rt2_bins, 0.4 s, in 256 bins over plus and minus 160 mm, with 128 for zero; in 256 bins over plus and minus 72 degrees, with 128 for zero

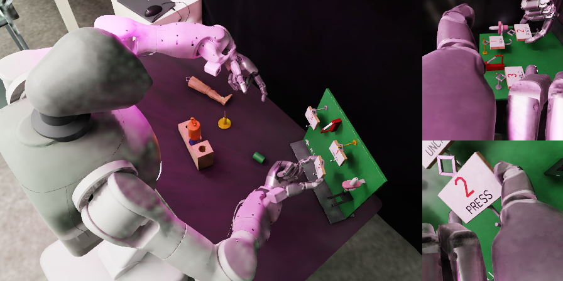R 545 -375 173, 66 -49 56, -60 -80 0, 62, tips -56 -61 201, -54 -138 201, -26 -78 97, -6 -81 91, 13 -87 80. L 530 -76 264, -56 -81 -18, 63 -27 -73, 84, tips -61 52 195, -65 151 194, -28 80 95, -8 83 91, 11 89 81. Camera -20 -527 1156, 33 39 -86, 77 -64 0

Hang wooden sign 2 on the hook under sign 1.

0 133 125 129 127 128 127 202 128 128 128 128 128 128 128 128 128 128 128 128 128 128 128 128 128 128 128 128 128 25 128 128 128 128 128 128 128 128 128 128 128 128 128 128 128
